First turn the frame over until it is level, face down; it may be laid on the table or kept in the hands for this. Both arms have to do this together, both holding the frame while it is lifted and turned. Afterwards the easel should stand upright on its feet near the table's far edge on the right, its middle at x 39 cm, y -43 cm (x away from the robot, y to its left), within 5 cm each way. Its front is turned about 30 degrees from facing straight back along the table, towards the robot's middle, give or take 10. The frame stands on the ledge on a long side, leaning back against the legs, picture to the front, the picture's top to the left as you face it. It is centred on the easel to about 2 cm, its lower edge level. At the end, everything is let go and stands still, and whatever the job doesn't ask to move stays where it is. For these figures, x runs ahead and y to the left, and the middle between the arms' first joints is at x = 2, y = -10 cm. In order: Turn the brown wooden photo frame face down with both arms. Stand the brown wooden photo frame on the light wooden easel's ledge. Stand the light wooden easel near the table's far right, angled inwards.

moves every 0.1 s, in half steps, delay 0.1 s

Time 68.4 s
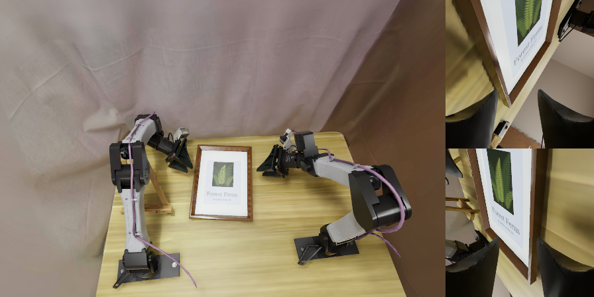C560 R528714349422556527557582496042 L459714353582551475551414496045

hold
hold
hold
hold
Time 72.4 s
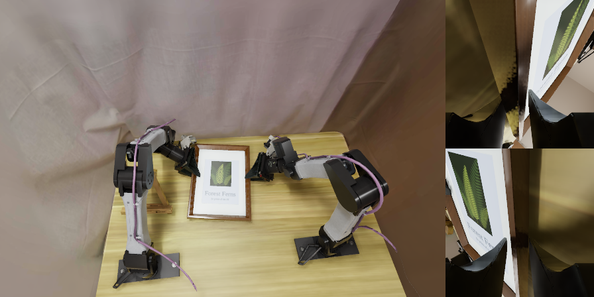C560 R517727349428565525566575496024 L466727351575564480565424498023

R498482506502500490477 L499480486498504510490
R496468510 L499468488500504510490
R495452516 L498454492500504510490
R493438524508502502490 L494440498504502508490
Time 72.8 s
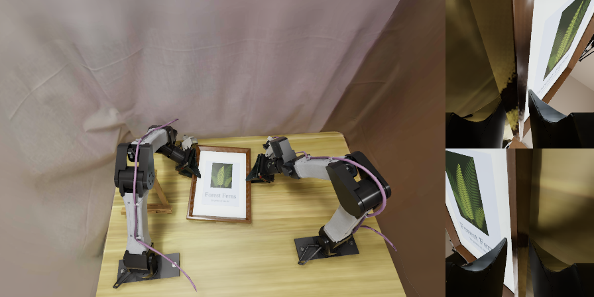C560 R518727346432570521571570495024 L467726349573565477566425499023

R491434530510502504490 L492436506508502508490
R491438532512502503490 L492438508510500508490
R491452530510502504490 L494454508508500506490
R491464530510502504490 L494466506508500506490
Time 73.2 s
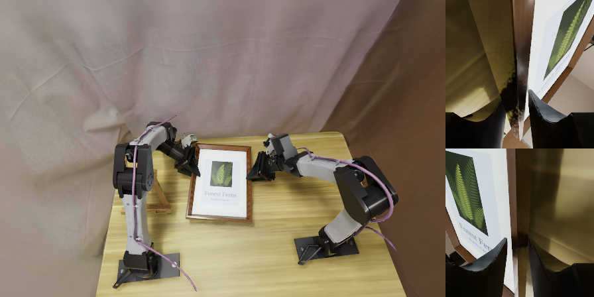C560 R518721346432570521571570495024 L467720349572565477567426499023

R491470528508502504490 L494472506506500506490
R493470528508502502490 L494474504506500506490
R493470528508502502490 L494474504506500506490
R493470528508502504490 L494474504506500506490
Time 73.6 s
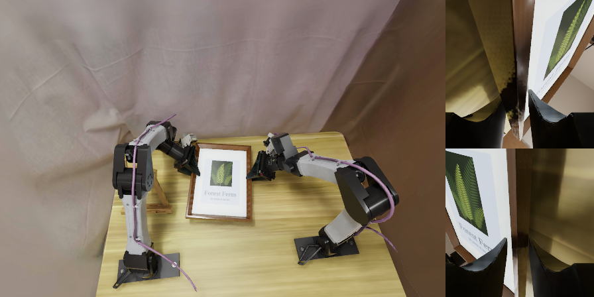C560 R518720346432571521571570495024 L467720349572565477567426499023

R493474526510502504490 L494478504506502506490
R493478520506504504490 L496486502
R495484514 L500496498
R496490510 L502502496
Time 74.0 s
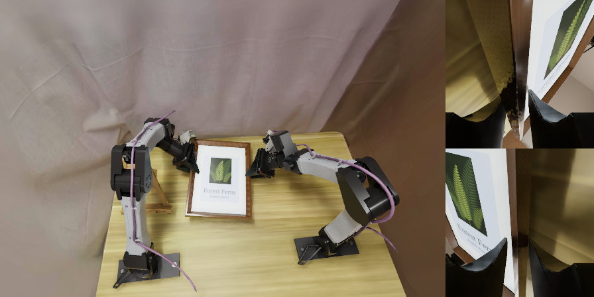C560 R517718348432570522571570497024 L466717350570568479569428497023

R496490510 L502504496
R496492508 L502504496
R496492508 L502504496
R496492508 L502504496
R496492508 L502504496
R496492506 L502504496
R496492506 L502504496
R498492506 L500504496
R498492506 L502504496
R498492506 L502504496
R498492506 L502504496
R498492506 L502504496
R498492504 L502502496
R498494504 L502502496
R498494504 L502502496
R498494504 L502504496
R498494504 L502502496
R498494504 L502502496
R498494504 L502504496
R498494504 L502504496
R496490504503500514514 L502502496
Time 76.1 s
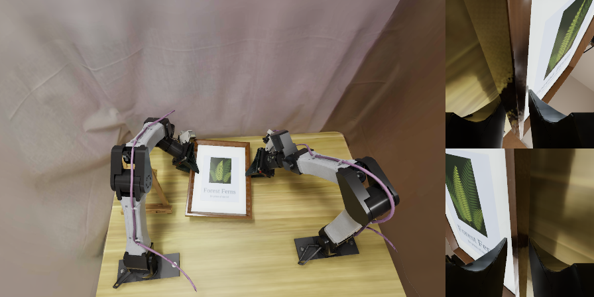C560 R517718348432570523571570497024 L466716350570568479569428497023

R496488504505498528500 L502502496
R496492496501496526500 L504504496
R496514456491486516489 L506504498
R491526440488480509488 L506504496
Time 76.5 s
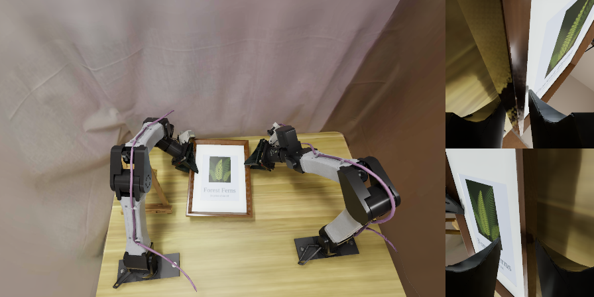C560 R517713358428560535563578497036 L464717350569569479570429496023

R493538432486478503492 L512494499498496492490
R503562430484478493500 L508486508497490488490
R507570432483480489500 L503484516497486486490
R509572434485480487473 L501484516497486488490
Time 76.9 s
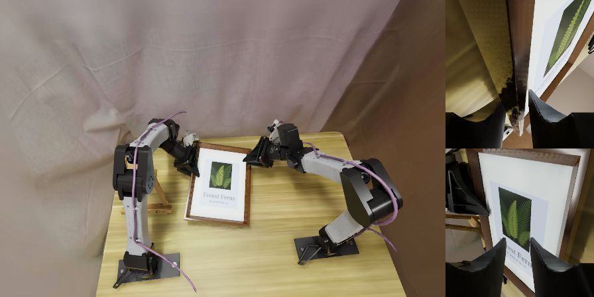C560 R514708358423553536557582498027 L466719347565572475572431492023

R511574435485480485473 L501486514498488490490
R511574435485480483489 L502490510500492492490
R511572441489482480500 L504492508500496496490
R512564453491486482500 L502496504
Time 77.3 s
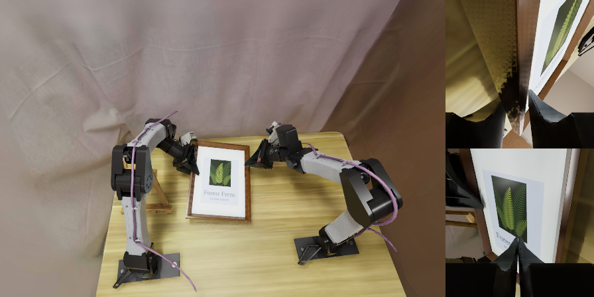C560 R514710355423556532558581497000 L466717349570568477569428496023

R513550469495490486500
R513542479496492490500
R513542479496494490500 L496502502
R513534481496494492500 L496502502
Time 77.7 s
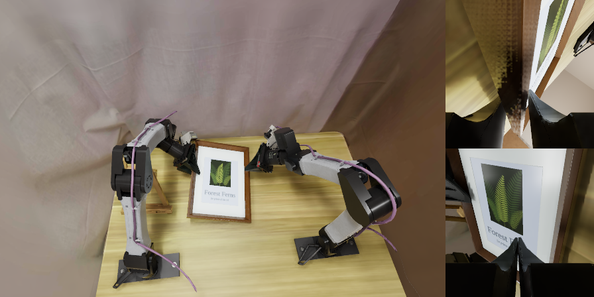C560 R515714351424560527562579498000 L467717349571567478568427497023

R510520490498496494500 L496502502
R504508498 L496502502
L496502502
L496502502
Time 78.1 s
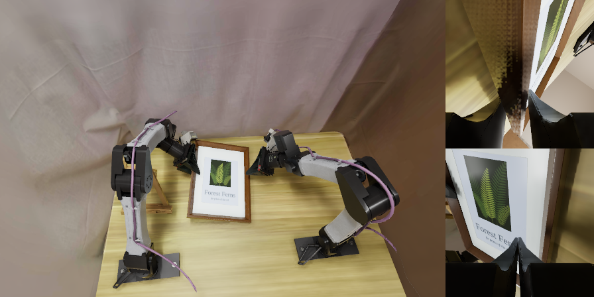C560 R516717350425562525563577499000 L467717349571567478568427497023

L496502502
L496504500
L498504500
L498504500
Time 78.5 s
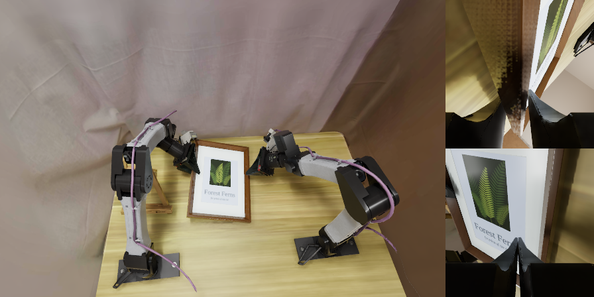C560 R516717350425562525564577499000 L467716349571567478568427497023

R500504500 L498510500
R500508500 L498514500
R500520500 L498526500
R500530502 L498538498
R500536502 L498548496
R500536500 L496556490
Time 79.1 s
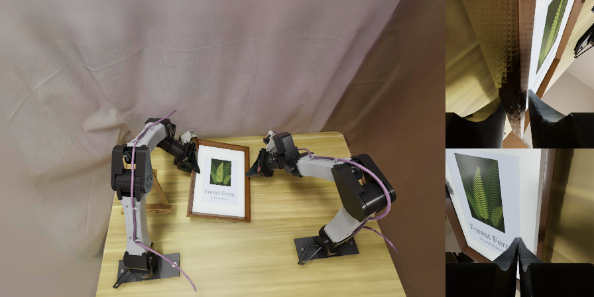C560 R516721350426562524564577499000 L467717350571567480568426495023

R500526500 L493556484492502504490
R500520500 L491554482492502506490
R498506502502502502530 L491546480492502508514
R500500502502502502530 L489538478492502508508
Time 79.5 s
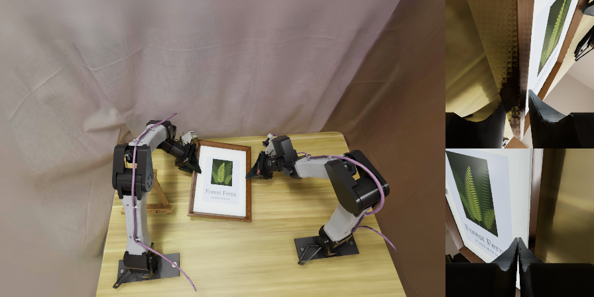C560 R515725350425561524563578499004 L468720351573565481566425495023

R508502500500502498534 L485532479490502508518
R522514501500506490515 L483524481490502506509
R530516501502506490509 L477520485492502504506
R540518504501506488500 L471520485494502502500
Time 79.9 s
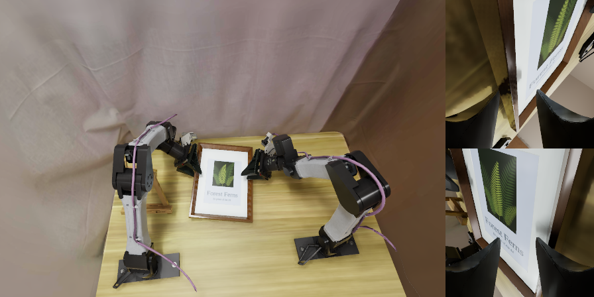C560 R514721349421557522559581500040 L466721351571567480568427495041

R550516504501506488500 L464518492
R556514503503506488500 L460516492
R554504501506506490500 L462508494
R552496502506504490500 L462500496498504504500
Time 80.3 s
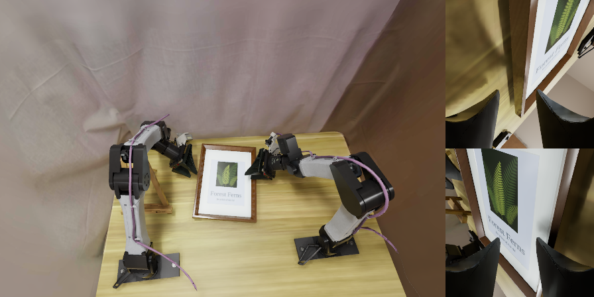C560 R518721349422558522559581498040 L461720350572566480567426497041

R540480502506504490500 L474486497500506502500
R526462507508502494500 L482476497500506498500
R517442513512502497500 L490468498500506494500
R511426524516504503500 L494460500502504490500
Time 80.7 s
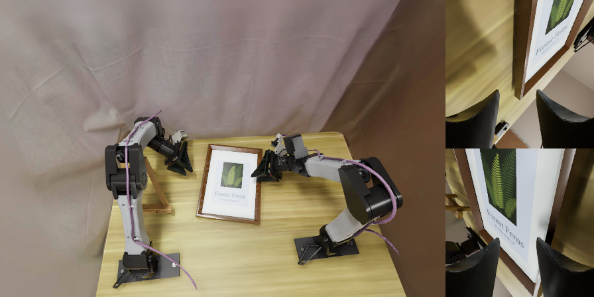C560 R524720345425563519563578493041 L458715350573565478566425498041

R503414532518504507500 L496462506503504484500
R502412534518502509500 L498464506503504482500
R501428530517502511500 L500480508503504478500
R501440526515502511500 L500498506501502476500
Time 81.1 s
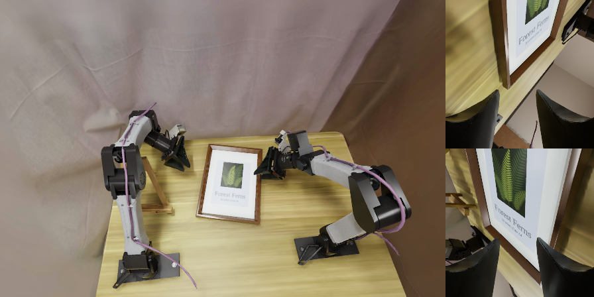C560 R526713346425562521562578493041 L457705351577560478561420497041

R501460522513500511500 L500522504499502480500
R501474520513500511500 L500534504499502482500
R501488518512500509500 L500542502499504488500
R501506512508500506500 L500548500500502494500
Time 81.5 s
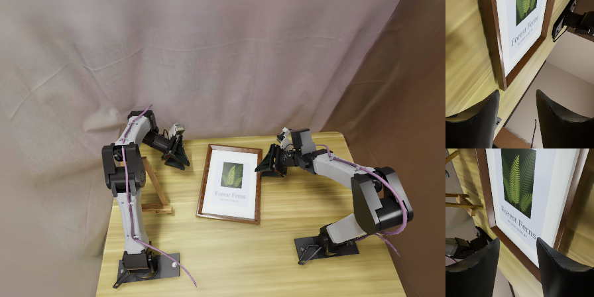C560 R526710349422558525559581496041 L458707352583551478552415497041

R502520502 L500546500
R502526500 L500544496
R502514502 L499540488492502498500
R502504502 L499536484490502498500
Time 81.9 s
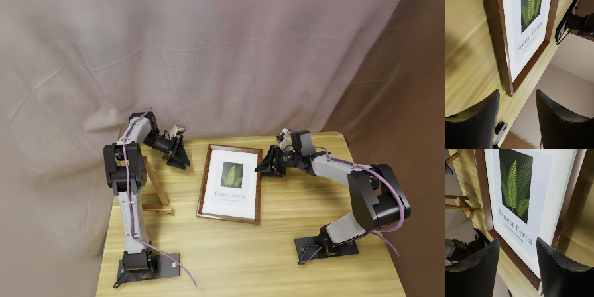C560 R526714349422558525559581496041 L458709354583551480551414494041

R502498504 L499530484490502498500
R500496504 L499526486492502498500
R500496504 L499526486492502498500
R502496504 L497526486492502500500
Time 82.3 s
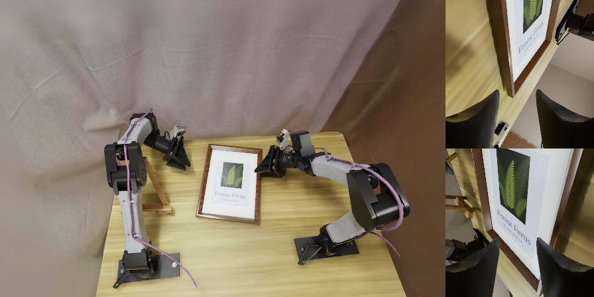C560 R526714349422558525559581496041 L458711354584551479551414494041

R502498502 L497522488492502500500
L498512492
L498506496
L498502496
